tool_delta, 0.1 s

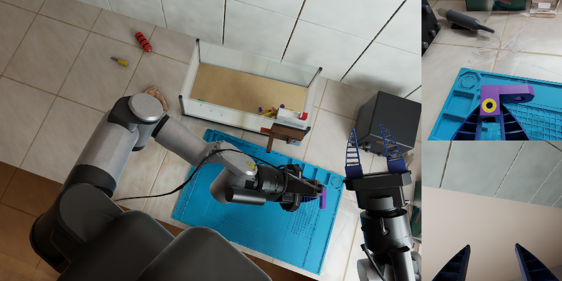R 318 691 211, -17 -24 95, -90 44 -5, 49. L 286 992 131, 84 53 -6, -11 6 -99, 17. Camera 1055, 0 96 27, 100 0 0

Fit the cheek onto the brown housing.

R500500500500500500499 L532497454500500500483
